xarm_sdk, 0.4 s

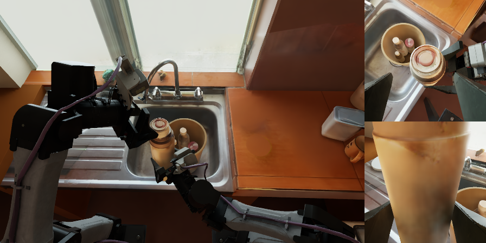R 214 54 239, 81 58 12, 59 -80 -10, 72. L 222 81 412, 45 -72 -52, -82 -56 7, 84. Camera -81 -29 872, 55 4 -83, 4 -100 -2
right.set_servo_cartesian([213.6, 54.3, 239.2, -38.7, -81.0, -105.3])
right.set_gripper_position(699)
left.set_servo_cartesian([222.1, 81.4, 411.6, 172.4, -58.3, -49.1])
left.set_gripper_position(818)

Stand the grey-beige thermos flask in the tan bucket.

right.set_servo_cartesian([215.8, 65.9, 216.6, -12.2, -82.4, -131.9])
right.set_gripper_position(299)
left.set_servo_cartesian([222.0, 81.5, 411.7, 172.5, -58.3, -49.0])
left.set_gripper_position(822)
